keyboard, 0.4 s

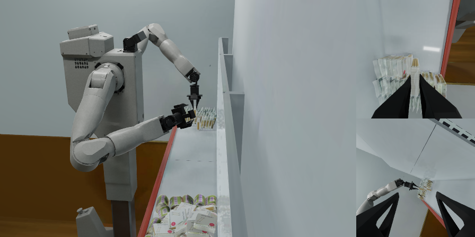R 58 605 1743, 62 -2 79, 33 91 -24, 83. L 113 727 2191, 2 98 -17, -100 4 9, 17. Camera 876, 0 34 94, 100 0 0

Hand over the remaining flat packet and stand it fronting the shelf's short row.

L> a1 f18 w4 i1 e1 x4
